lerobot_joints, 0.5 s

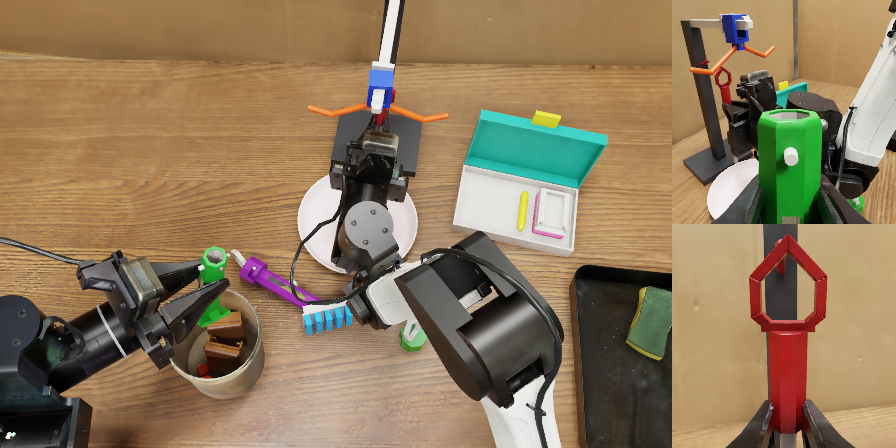R joints 33 128 58 82 43 -9, 498 -67 182, 97 -18 18, -19 -98 0, 15. L joints 5 40 22 12 59 5, 239 119 275, 56 -82 -4, -83 -56 -3, 24. Camera -2 -2 867, 46 -1 -89, 1 -100 1
{"right_j1.pos": 32.9, "right_j2.pos": 127.9, "right_j3.pos": 57.8, "right_j4.pos": 82.3, "right_j5.pos": 43.2, "right_j6.pos": -8.8, "right_grip.pos": 16, "left_j1.pos": 4.6, "left_j2.pos": 39.8, "left_j3.pos": 22.5, "left_j4.pos": 12.3, "left_j5.pos": 59.4, "left_j6.pos": 5.1, "left_grip.pos": 26}

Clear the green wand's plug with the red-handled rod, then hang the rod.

{"right_j1.pos": 29.8, "right_j2.pos": 129.7, "right_j3.pos": 64.3, "right_j4.pos": 81.8, "right_j5.pos": 38.6, "right_j6.pos": -10.7, "right_grip.pos": 0, "left_j1.pos": 4.6, "left_j2.pos": 39.8, "left_j3.pos": 22.5, "left_j4.pos": 12.3, "left_j5.pos": 59.4, "left_j6.pos": 5.1, "left_grip.pos": 0}
